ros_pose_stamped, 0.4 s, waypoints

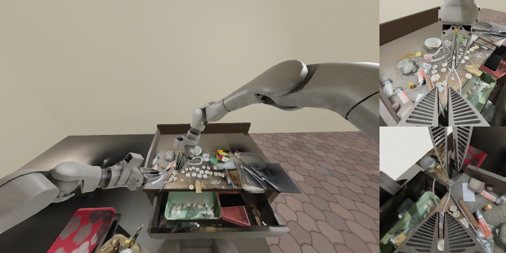R 438 103 113, -30 39 -87, 80 60 0, 10. L 389 201 147, 49 -51 -70, -73 -69 -1, 19. Base. Camera 50 32 661, 84 0 -55, -1 -100 -2
right_pose: {position: {x: 0.4382, y: 0.1026, z: 0.1128}, orientation: {x: -0.431, y: -0.866, z: -0.113, w: 0.227}}
right_gripper: {position: 0.0096}
left_pose: {position: {x: 0.3894, y: 0.2013, z: 0.1472}, orientation: {x: 0.847, y: -0.367, z: 0.356, w: 0.148}}
left_gripper: {position: 0.0188}
base: {forward: 0.0000, left: 0.0000, turn_left: 0.000}

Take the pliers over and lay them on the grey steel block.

right_pose: {position: {x: 0.4383, y: 0.1027, z: 0.1198}, orientation: {x: -0.432, y: -0.864, z: -0.114, w: 0.232}}
right_gripper: {position: 0.0000}
left_pose: {position: {x: 0.3851, y: 0.2029, z: 0.1548}, orientation: {x: 0.850, y: -0.363, z: 0.351, w: 0.151}}
left_gripper: {position: 0.0204}
base: {forward: -0.0003, left: -0.0001, turn_left: 0.000}
